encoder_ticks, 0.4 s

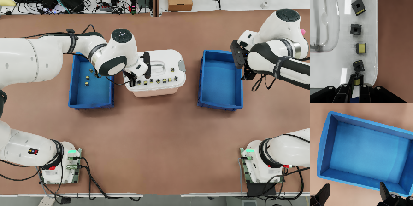R joints 12 -25 7 -150 4 126 -79, 372 -393 239, 1 0 -100, 99 11 1, 90. L joints -15 5 -35 -130 5 134 33, 350 137 176, 0 0 -100, -100 -8 0, 14. Camera -87 23 1040, 35 0 -94, 0 -100 -1
2186,1763,2127,345,2096,3478,1147,90,1883,2103,1651,566,2107,3571,2424,14

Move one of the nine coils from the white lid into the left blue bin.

2186,1763,2127,345,2096,3478,1147,90,1889,2068,1651,572,2079,3539,2451,1
